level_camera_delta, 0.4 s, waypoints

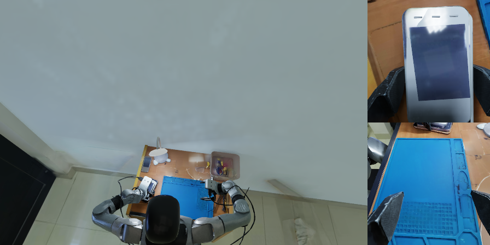R 121 1142 335, -82 57 6, 8 1 100, 81. L -189 1226 359, 21 87 44, 91 -1 -41, 71. Camera 1241, 2 82 57, 100 -2 0

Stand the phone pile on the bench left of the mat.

R500500500500500500501 L500500501500500500511
